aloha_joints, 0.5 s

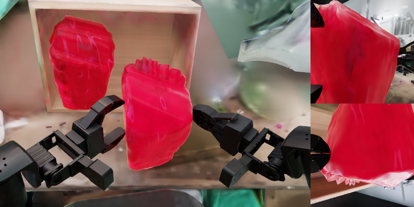R joints 92 -102 -58 -108 11 -4 -29, 512 -236 162, 78 61 -10, 14 -2 99, 0. L joints -51 40 -73 -99 -28 1 1, 536 -70 161, 57 -82 -11, -15 2 -99, 94. Camera -4 8 857, 62 -17 -77, -20 -98 5
[-0.897, 0.694, -1.276, -1.730, -0.484, 0.026, 0.015, 1.00, 1.604, -1.781, -1.015, -1.887, 0.199, -0.076, -0.502, 0.00]

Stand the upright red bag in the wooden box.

[-0.904, 0.689, -1.274, -1.736, -0.482, -0.010, 0.031, 1.00, 1.597, -1.808, -1.025, -1.913, 0.196, -0.085, -0.507, 0.00]
